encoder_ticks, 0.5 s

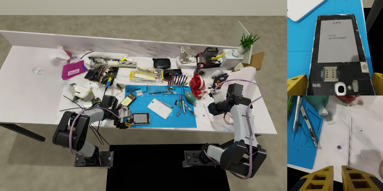R joints -19 71 56 -60 -11 -32, 246 -359 132, 32 10 -94, 26 -96 -2, 10. L joints -15 91 33 -10 49 63, 229 119 30, 3 -79 -61, -100 -4 0, 77. Camera -111 46 962, 47 -2 -88, -1 -100 1
1833,2852,2688,1369,1917,1684,10,1874,3084,2423,1929,2605,2764,77

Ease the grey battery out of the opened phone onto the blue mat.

1940,2806,2596,1485,1804,1720,8,1804,2876,2423,1912,2414,2629,35
